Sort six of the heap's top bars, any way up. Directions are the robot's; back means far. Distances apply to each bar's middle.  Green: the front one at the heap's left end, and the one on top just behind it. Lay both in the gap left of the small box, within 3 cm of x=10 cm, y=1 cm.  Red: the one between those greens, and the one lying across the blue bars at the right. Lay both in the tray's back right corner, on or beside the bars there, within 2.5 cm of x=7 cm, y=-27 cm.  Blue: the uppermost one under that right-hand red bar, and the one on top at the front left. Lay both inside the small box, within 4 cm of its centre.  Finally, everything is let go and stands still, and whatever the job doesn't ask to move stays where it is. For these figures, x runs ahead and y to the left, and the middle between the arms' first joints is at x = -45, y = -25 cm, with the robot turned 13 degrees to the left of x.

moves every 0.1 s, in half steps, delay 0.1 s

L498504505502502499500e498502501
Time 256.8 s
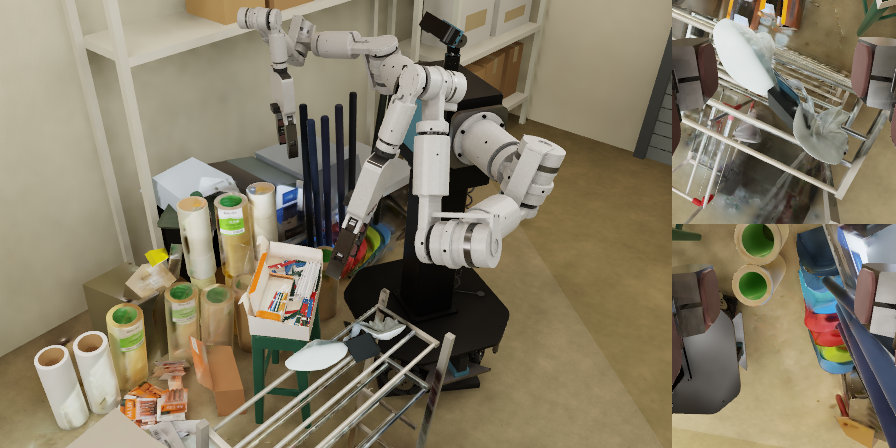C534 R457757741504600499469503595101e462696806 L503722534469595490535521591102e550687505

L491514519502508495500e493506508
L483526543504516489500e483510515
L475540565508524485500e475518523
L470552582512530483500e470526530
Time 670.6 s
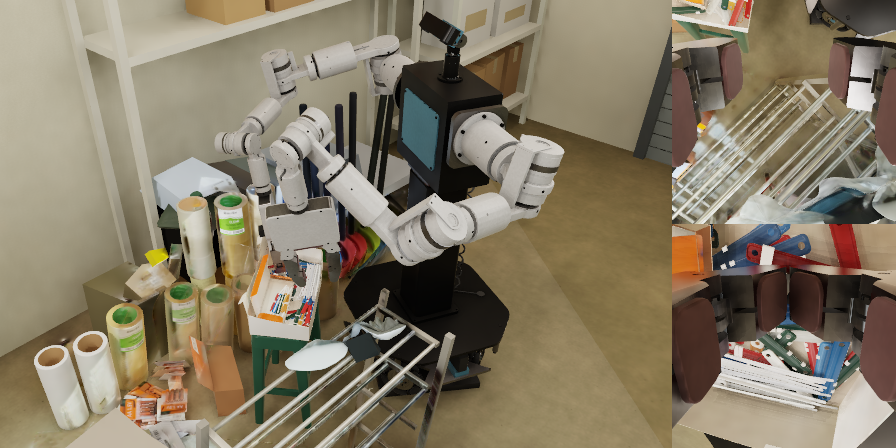C534 R455823653515598490493512599015e456702744 L487755560512595530599487504070e539695515

R500498500
R501498502
hold
hold
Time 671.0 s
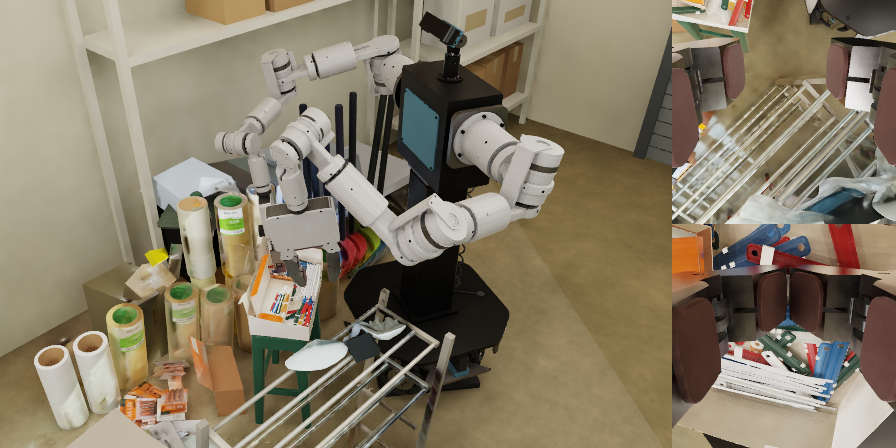C534 R454823653514598489492512599015e456702744 L487755560512595530599487504070e539695515

hold
hold
hold
hold
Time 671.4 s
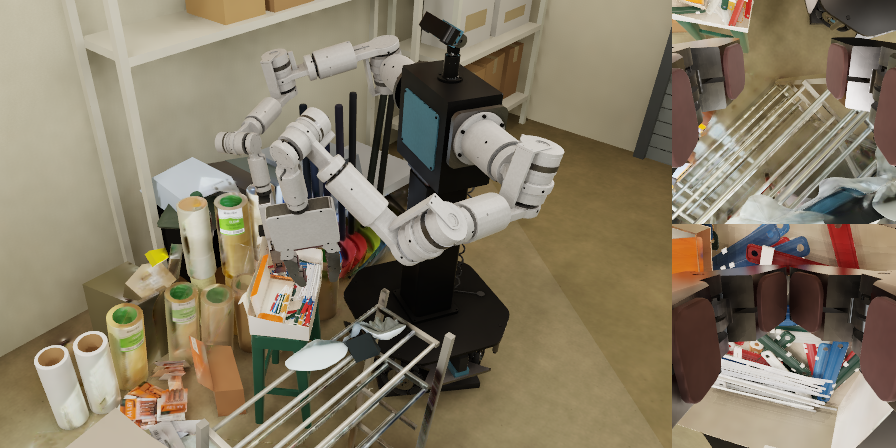C534 R454823653514598489492512599015e456702744 L487755560512595530599487504071e539695515

hold
hold
hold
hold
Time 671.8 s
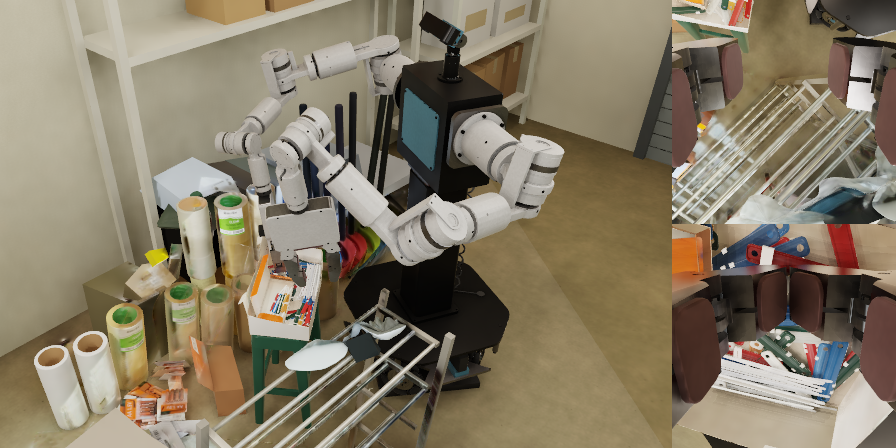C534 R454823653514598489492512599015e456702744 L487755560512595530599487504072e539695515

hold
hold
hold
hold
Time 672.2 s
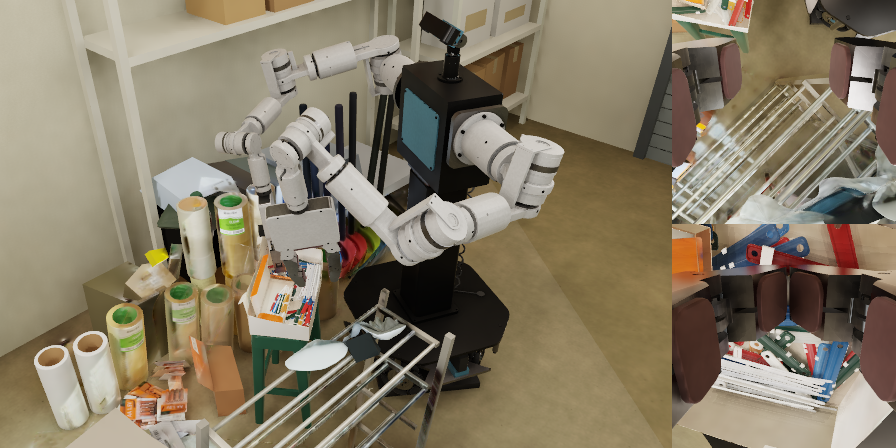C534 R454823653514598489492512599015e456702744 L487755560512595530599487504073e539695515

hold
hold
hold
hold
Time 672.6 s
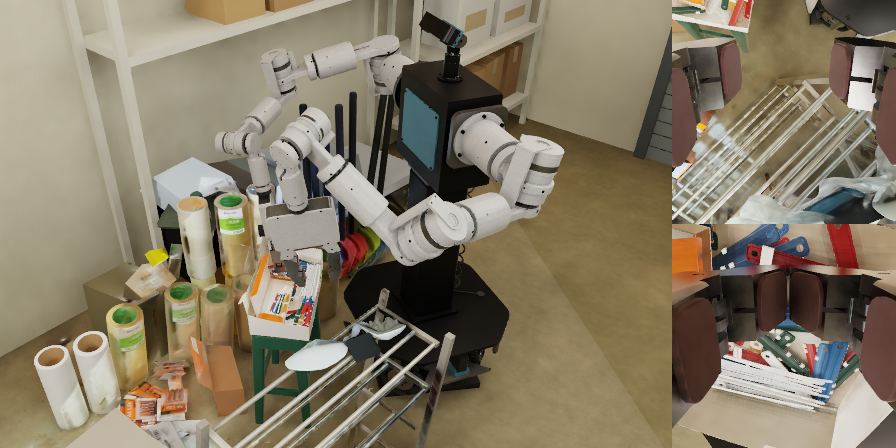C534 R454823653514598489492512599015e456702744 L487755560512595530599487504073e539695515

hold
hold
hold
hold
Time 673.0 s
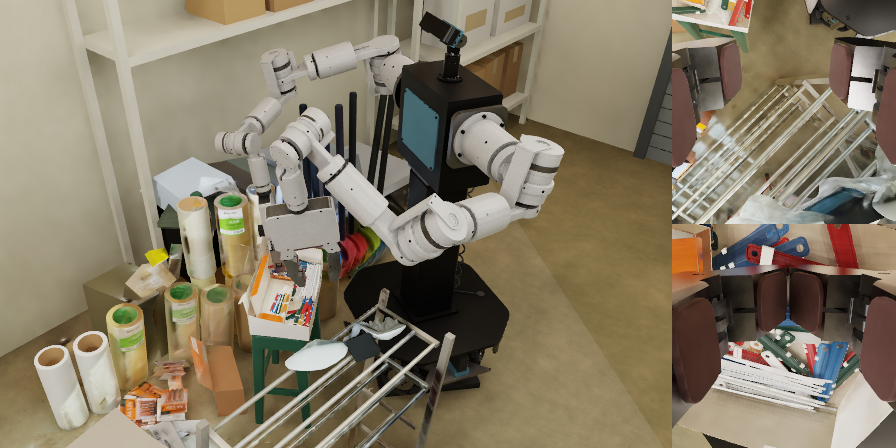C534 R454823653514598489492512599015e456702744 L487755560512595530599487504071e539695515

hold
hold
hold
hold
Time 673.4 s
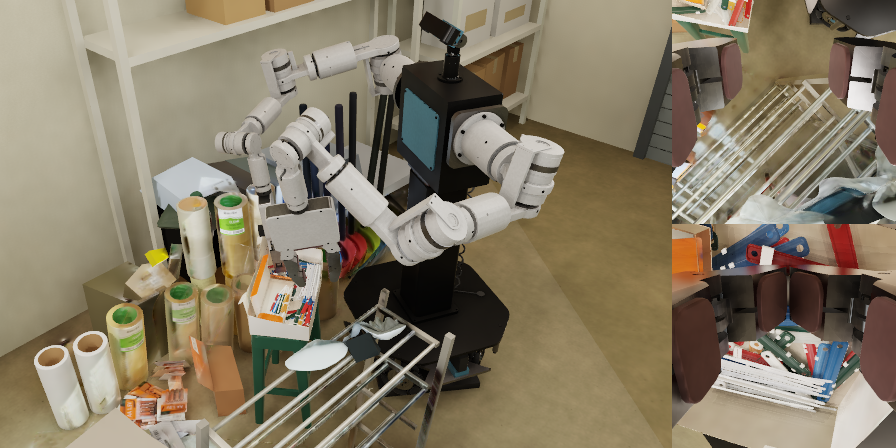C534 R454823653514598489492512599015e456702744 L487755560512595530599487504070e539695515

hold
hold
hold
hold
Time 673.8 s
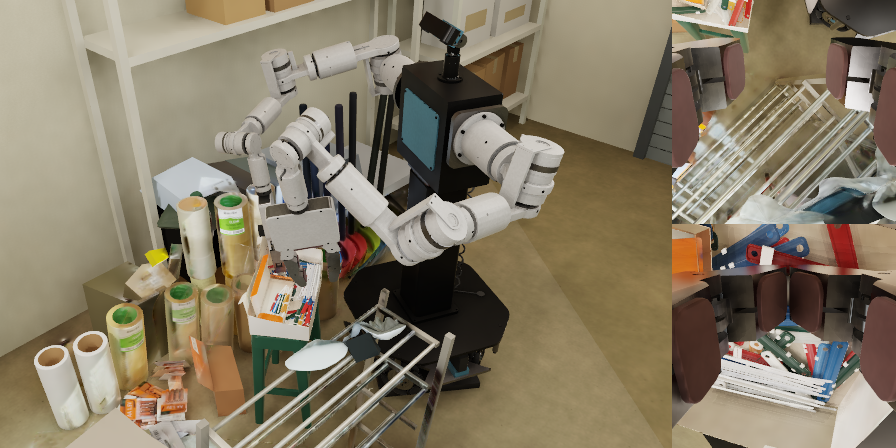C534 R454823653514598489492512599015e456702744 L487755560512595530599487504070e539695515

hold
hold
hold
hold
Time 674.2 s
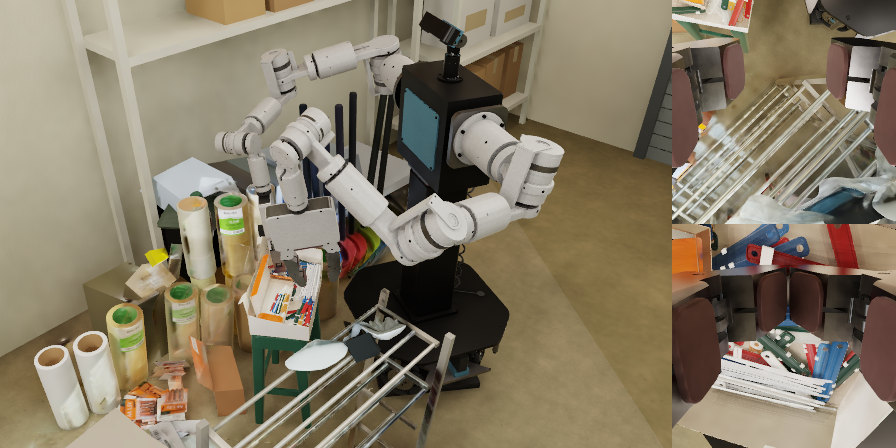C534 R454823653514598489492512599015e456702744 L487755560512595530599487504071e539695515

hold
hold
hold
hold
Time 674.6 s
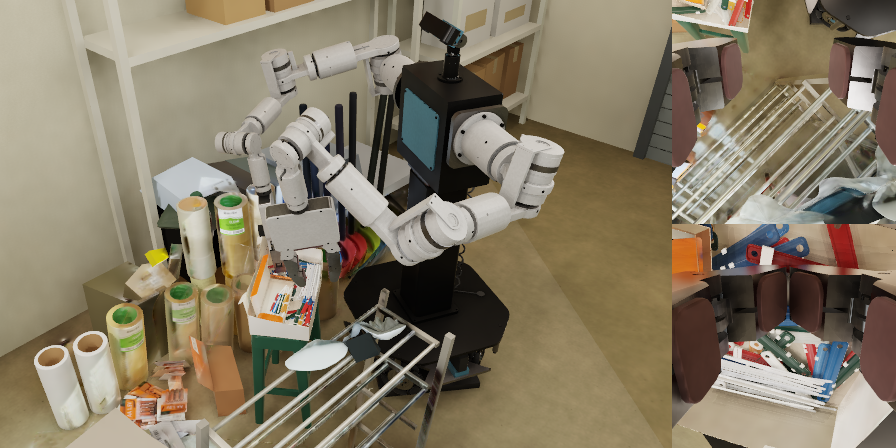C534 R454823653514598490492512599015e456702744 L487755560512595530599487504073e539695515

hold
hold
hold
hold
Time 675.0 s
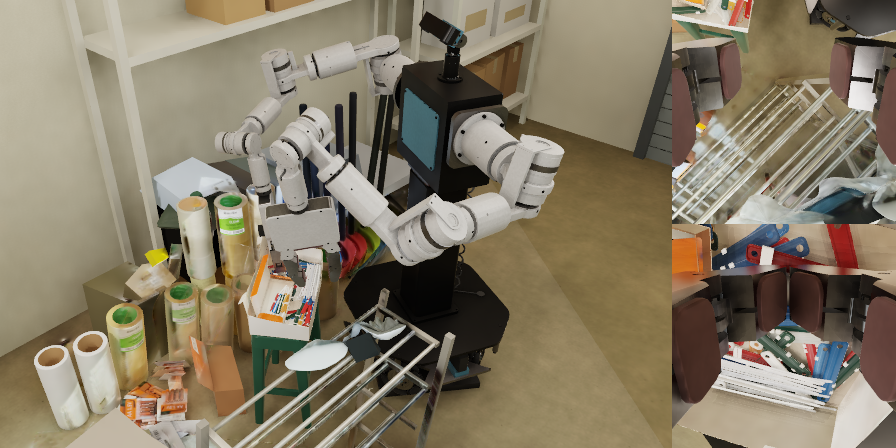C534 R454823653514598490492512599015e456702744 L487755560512595530599487504073e539695515

hold
hold
hold
R497500499
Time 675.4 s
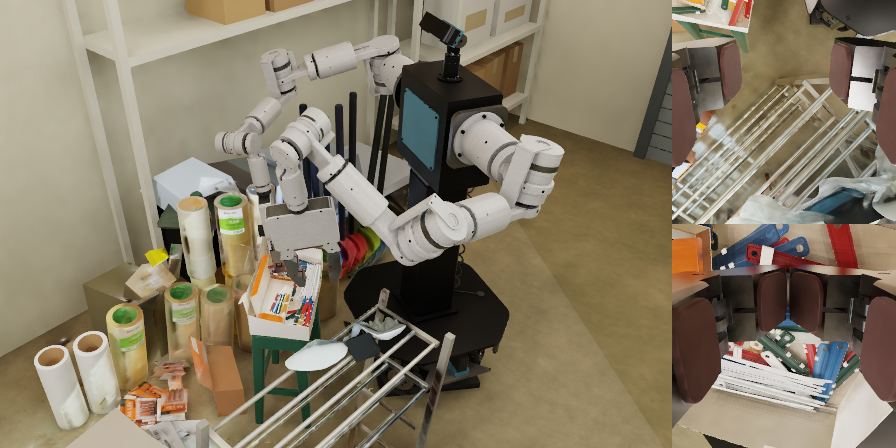C534 R454823653514598490492512599015e456702744 L487755560512595530599487504071e539695515

R496500500
R496500500
hold
R497498499
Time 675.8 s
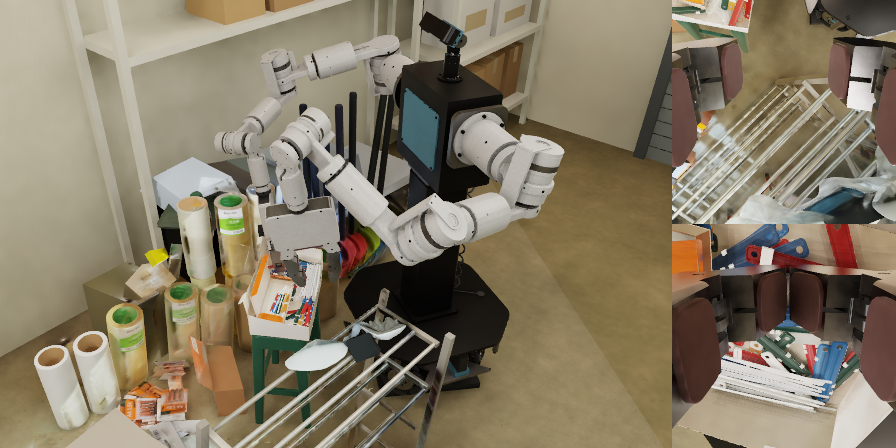C534 R454823653514598490493512599015e456702744 L487755560512595530599487504070e539695515

R496500500
R496500500
hold
hold
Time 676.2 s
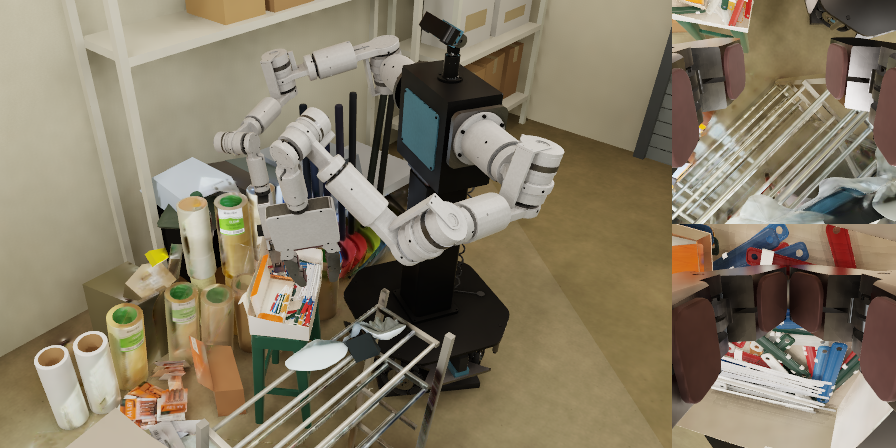C534 R453823653514598490493512599015e456702744 L487755560512595530599487504070e539695515

hold
hold
hold
hold
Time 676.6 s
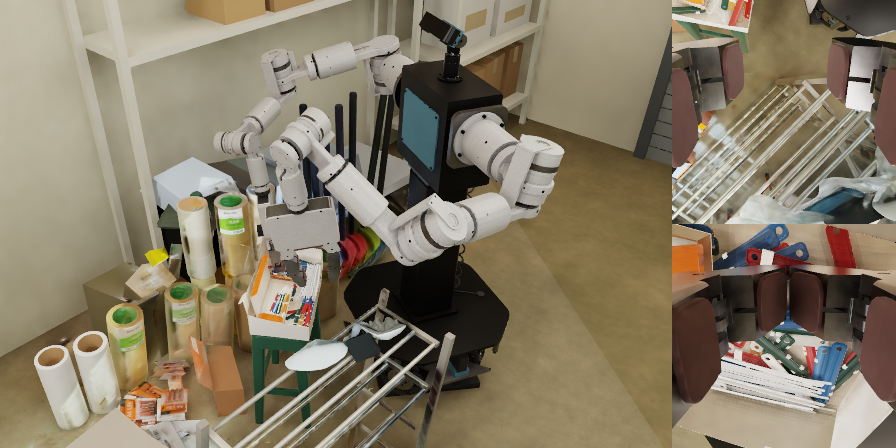C534 R453823653514598490492512599015e456702744 L487755560512595530599487504072e539695515

R500498500
R503498501
hold
hold
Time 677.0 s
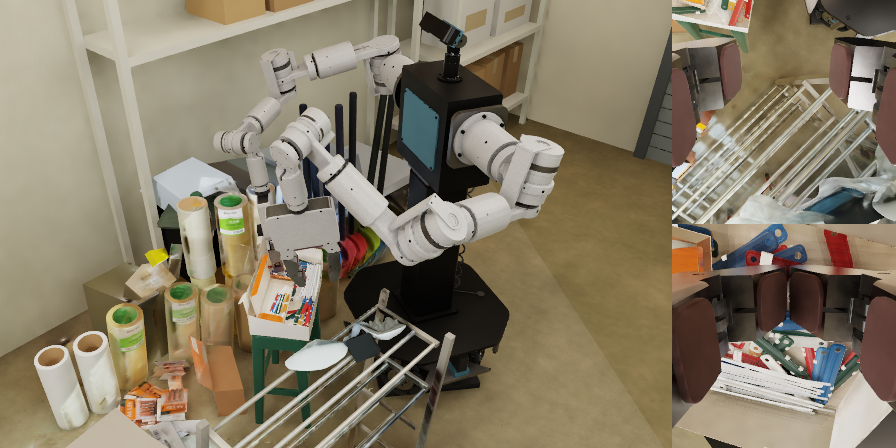C534 R453823654514598490492512599015e456702744 L487755560512595530599487504073e539695515

hold
hold
hold
hold
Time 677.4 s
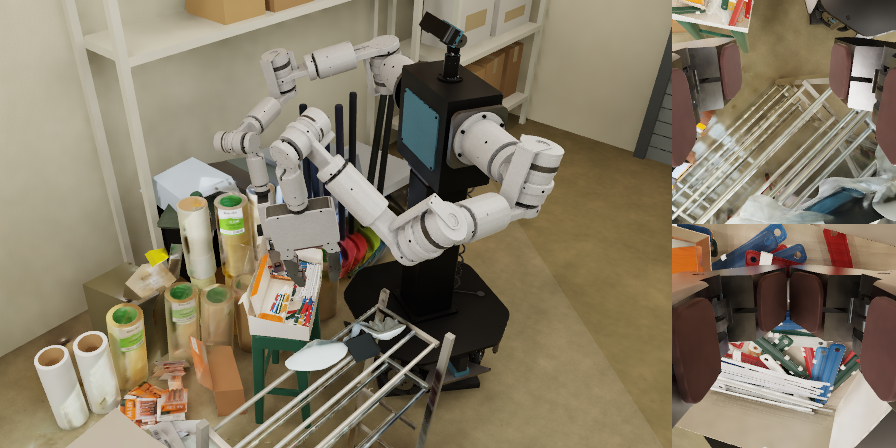C534 R453823654514598490492512599015e456702744 L487755560512595530599487504072e539695515

hold
hold
hold
hold
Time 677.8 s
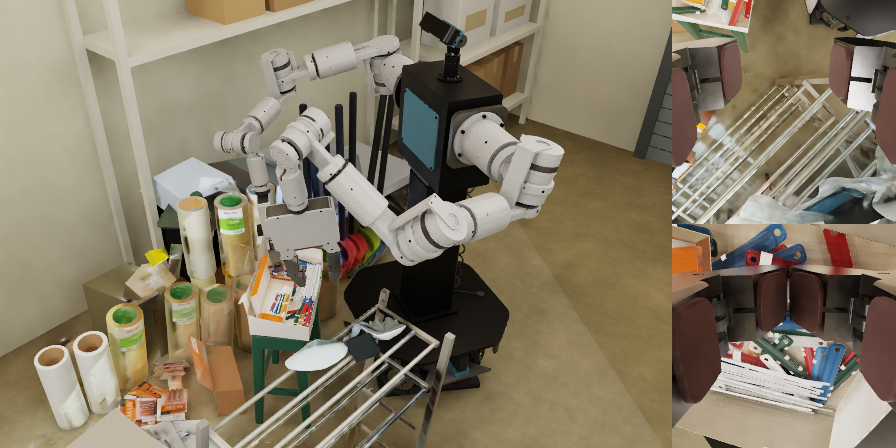C534 R453823654514598490492512599015e456702744 L487755560512595530599487504071e539695515

hold
hold
hold
hold
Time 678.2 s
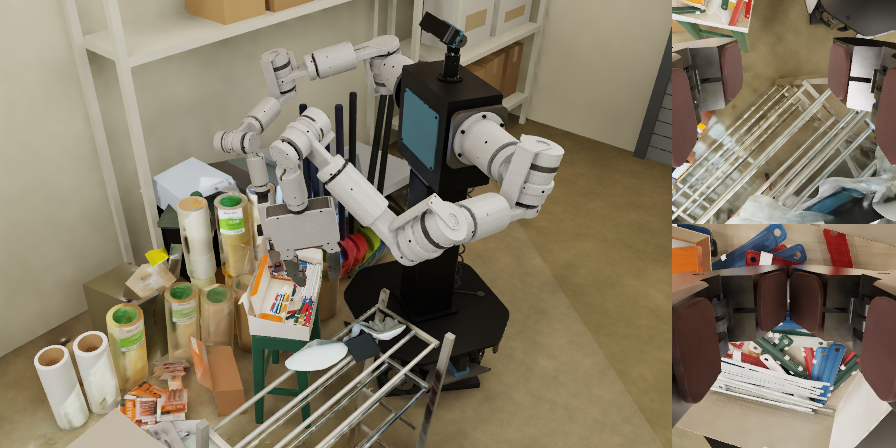C534 R453823654514598490492512599015e456702744 L487755560512595530599487504070e539695515

hold
hold
hold
hold
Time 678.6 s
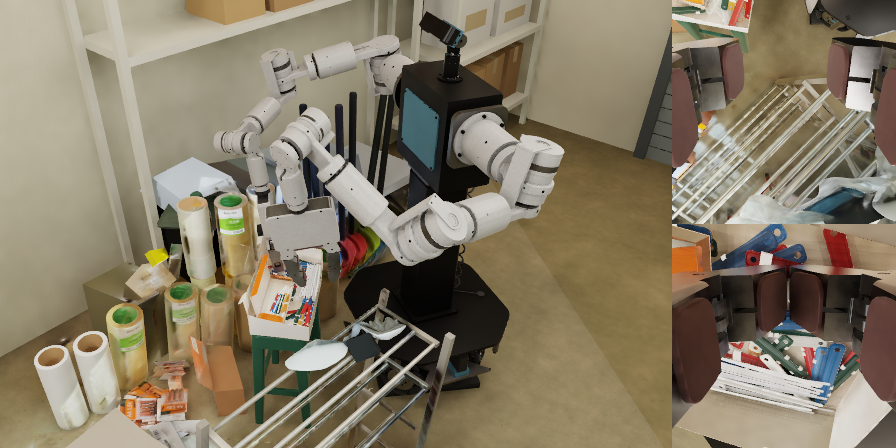C534 R453823654514598490492512599015e456702744 L487755560512595530599487504070e539695515

hold
hold
hold
hold
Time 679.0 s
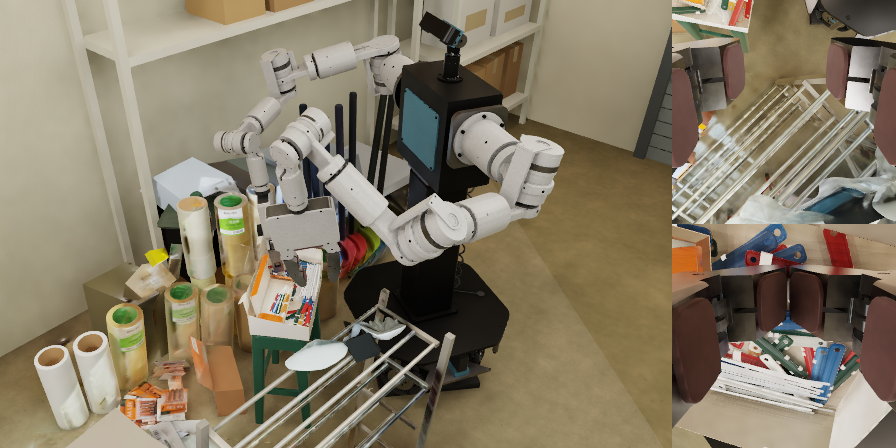C534 R453823654514598490492512599015e456702744 L487755560512595530599487504070e539695515

hold
hold
hold
hold
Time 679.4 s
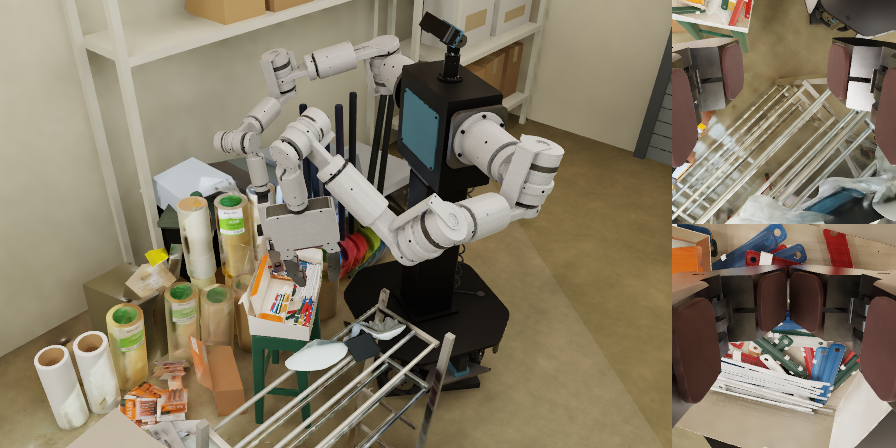C534 R453823654514598490492512599015e456702744 L487755560512595530599487504072e539695515

hold
hold
hold
hold
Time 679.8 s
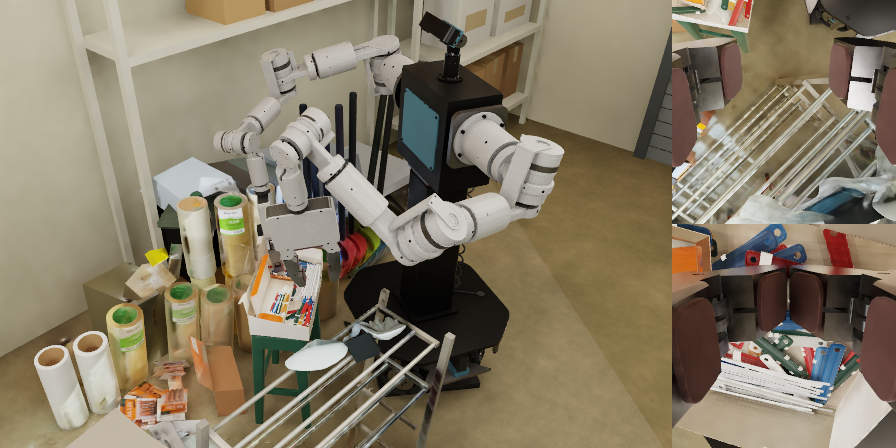C534 R453823654514598490492512599015e456702744 L487755560512595530599487504073e539695515

hold
hold
hold
hold
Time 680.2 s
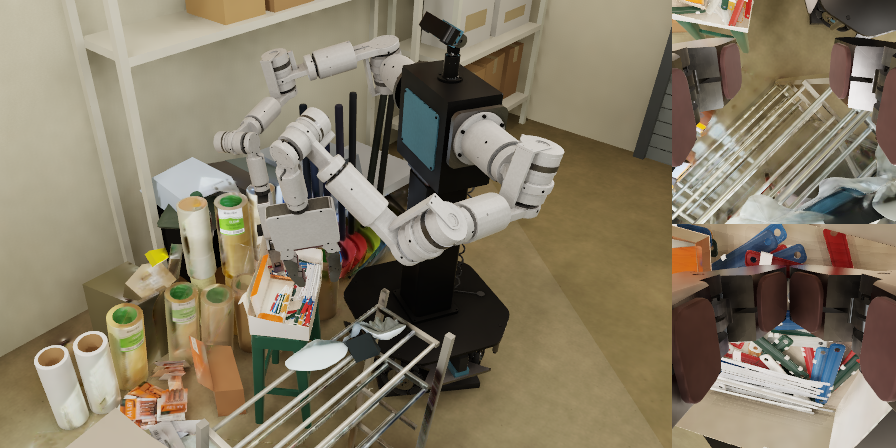C534 R453823654514598490492512599015e456702744 L487755560512595530599487504072e539695515

R507474501502490504500
R515448504504478509500
R512454503503468512500
R511470499501462511500
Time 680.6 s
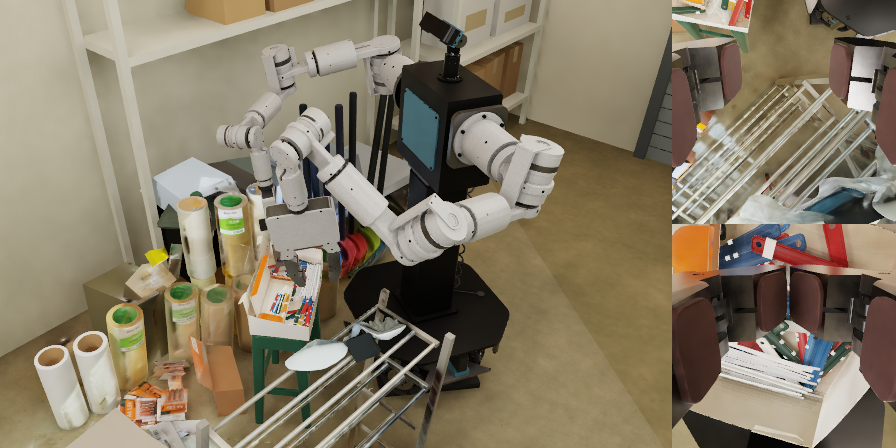C534 R454817654511599492482510598015e456698743 L487755560512595530599487504071e539695515

R509480500502462508500
R507482501502464508500
R504490500500480504500
hold
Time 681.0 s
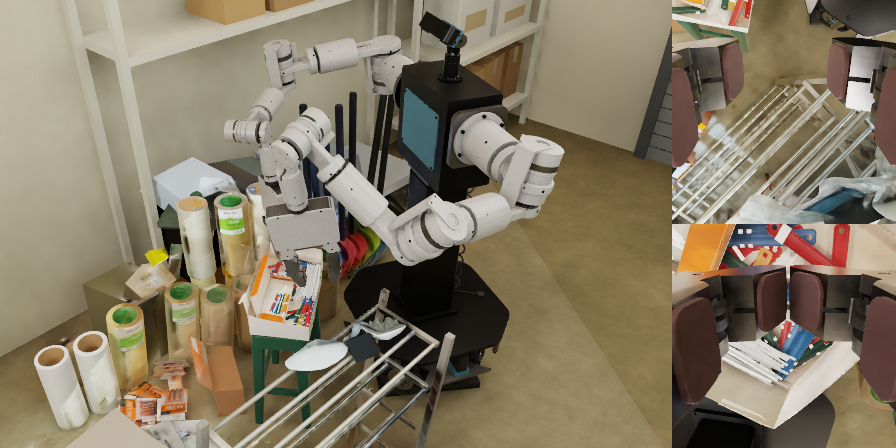C534 R456813655506600495457507590015e456694741 L487755560512595530599487504070e539695515

hold
hold
hold
R503494501499484503517
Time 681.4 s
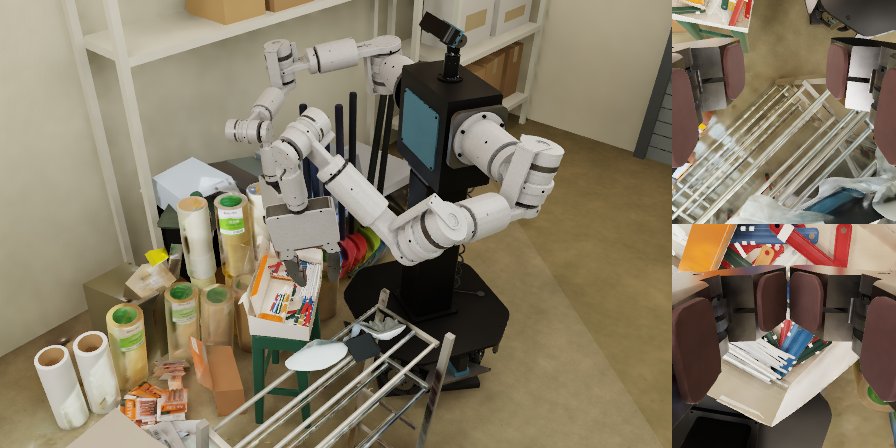C534 R457813655506600496456507590015e456693741 L487755560512595530599487504070e539695515

R504490503500468504517
R504490503501462506505
R502492504499462507500
R504494503498462505500
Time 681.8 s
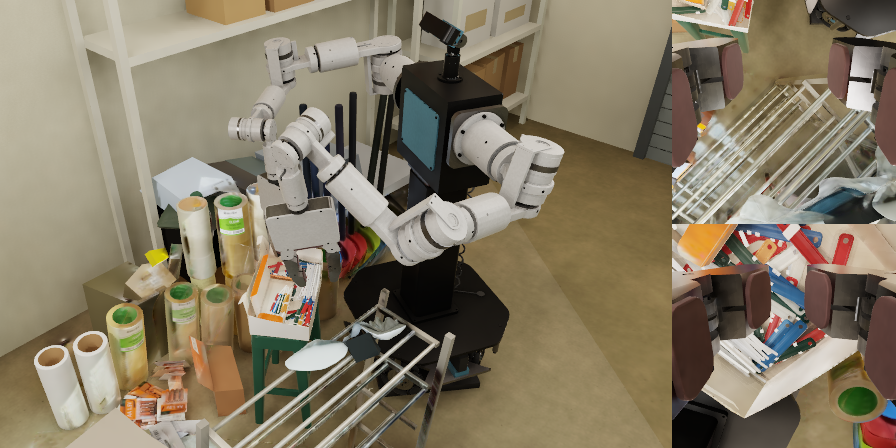C534 R457811655504600496437505577027e456692741 L487755560512595530599487504072e539695515

R504496503497464504507
R504498503495464504500
R504498505495464504500
R507502506495464503507
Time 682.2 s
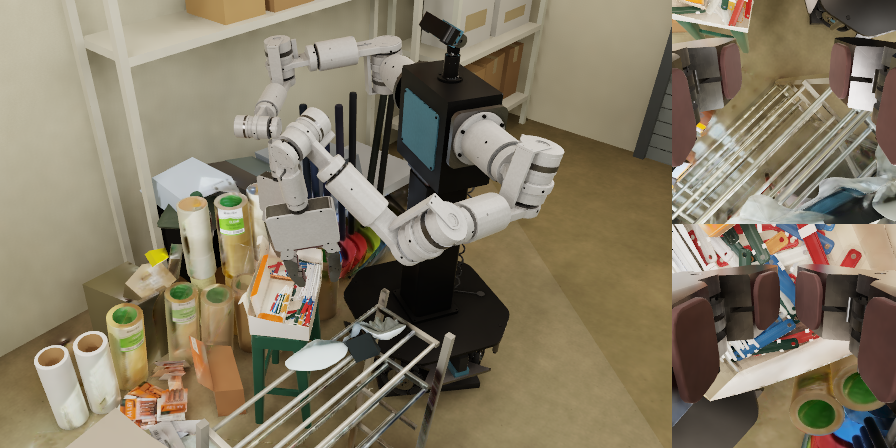C534 R459810656501600495417504556028e455691743 L487755560512595530599487504073e539695515

R507506506493464503500
R506508508493464503500
R508510507495464503508
R507510506494466501500
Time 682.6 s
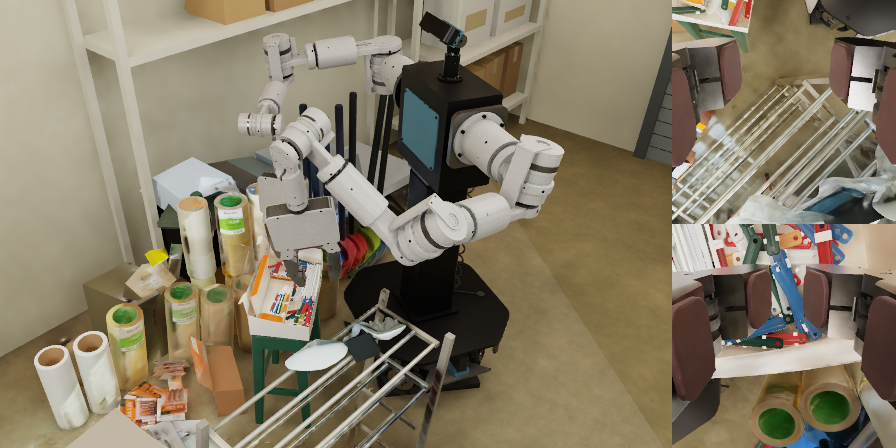C534 R460811657501599490405504531032e454691749 L487755560512595530599487504073e539695515

R506510504494470501500
R503508505496478502507
R503506501496480500500
R502508499496478500500
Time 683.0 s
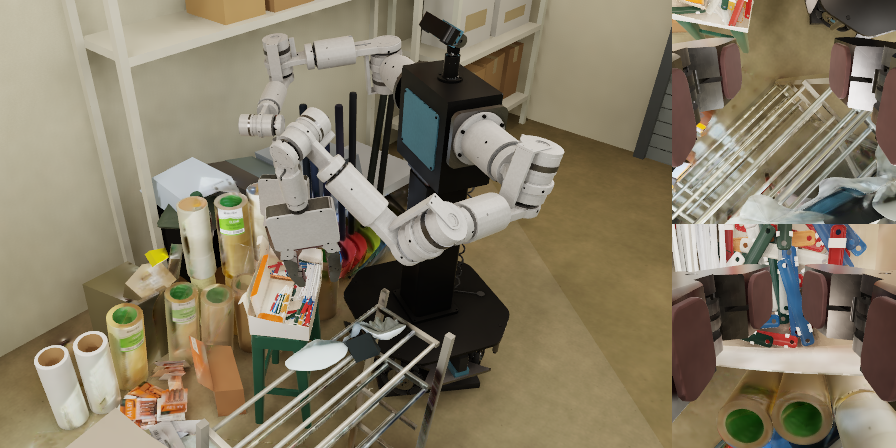C534 R461813657502599486401503510027e453693753 L487755560512595530599487504071e539695515

R501510502496478500507
R501506502496486500500
R501504502497494499500
R500504500499494498508
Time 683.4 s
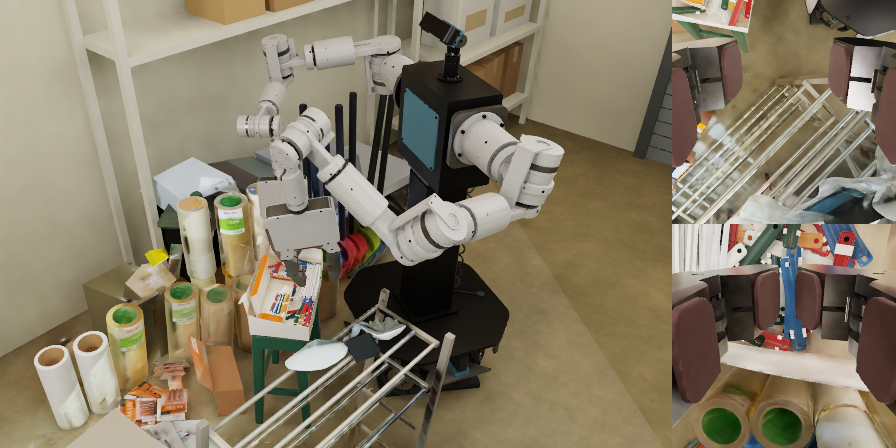C534 R461815658504599484400503497028e453694756 L487755560512595530599487504070e539695515

R500506500499494498500
R498506501500494500500
R500506500500494500507
R499504498497496499500
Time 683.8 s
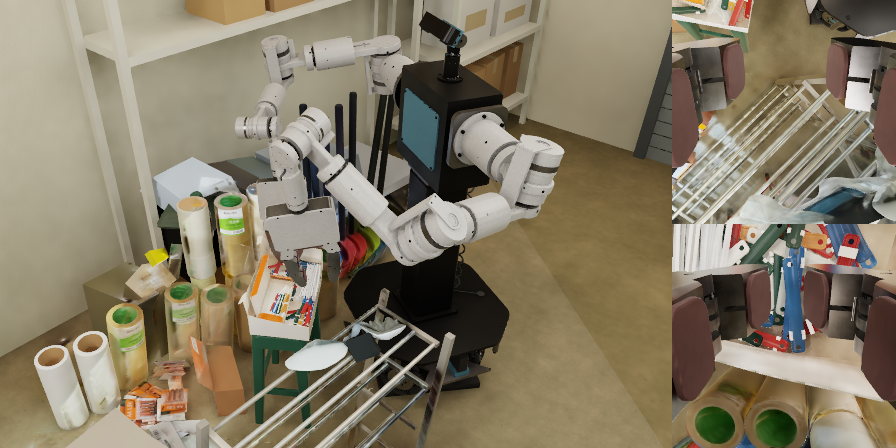C534 R461816658505598484400504492032e453695757 L487755560512595530599487504070e539695515

R500504500497496499500
R499506503499494498508
R500506500499494498500
R500506500499496498500
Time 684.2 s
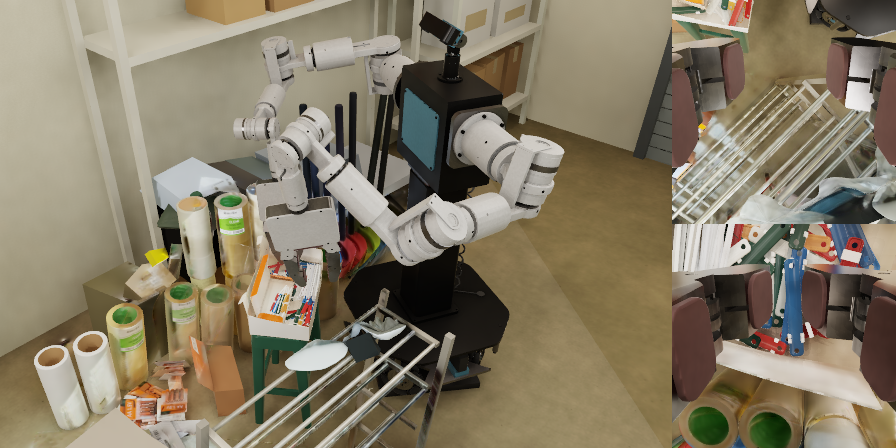C534 R461817658507598483401505488027e453697758 L487755560512595530599487504071e539695515

R500504500498496501507
R498504501498494501500
R500506500499494498500
R500504500499498498507
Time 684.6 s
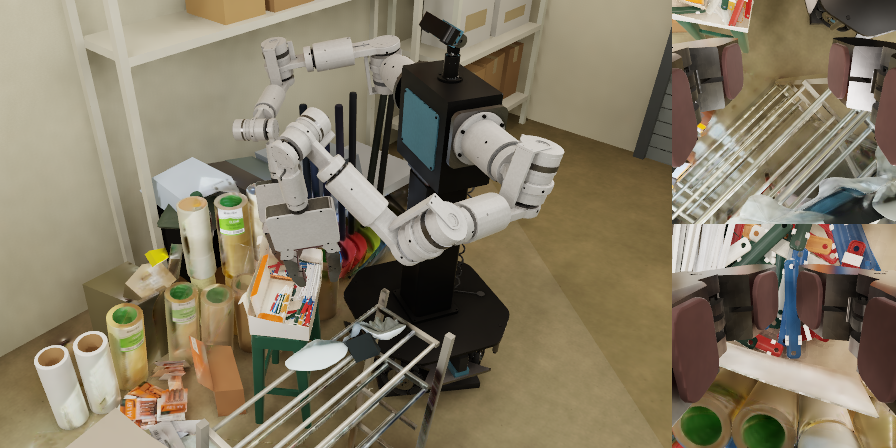C534 R461817658508598482401505484028e453697758 L487755560512595530599487504072e539695515

hold
hold
R500500500500500500507
hold
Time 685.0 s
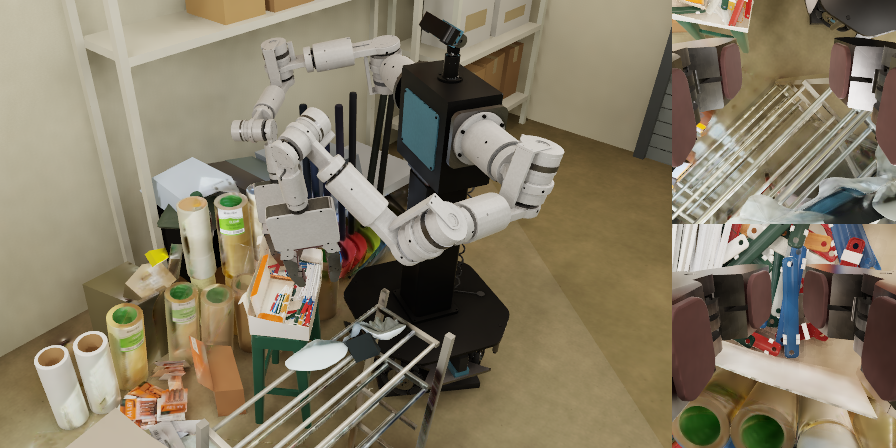C534 R460818658508598482401505484032e453698759 L487755560512595530599487504073e539695515

hold
R500500500500500500507
hold
hold
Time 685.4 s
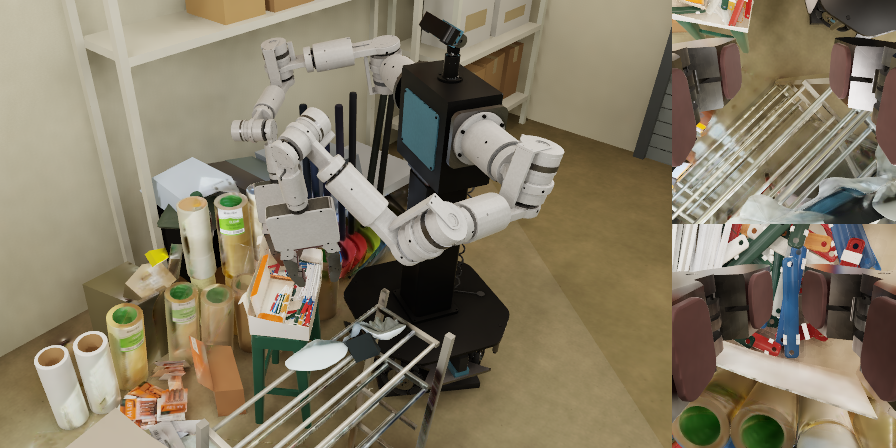C534 R460818658508598482401505484027e453698759 L487755560512595530599487504073e539695515

R500500500500500500508
hold
hold
R500500500500500500507
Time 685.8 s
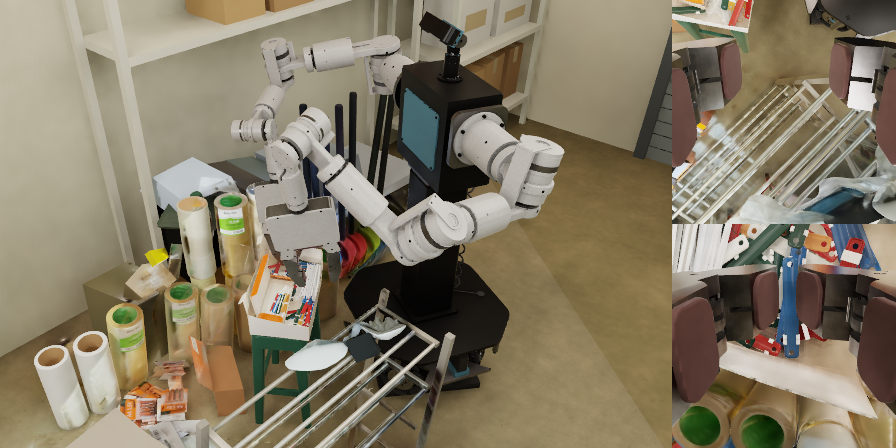C534 R460818658508598482401505484028e453698759 L487755560512595530599487504071e539695515

hold
hold
R500500500500500500508
hold
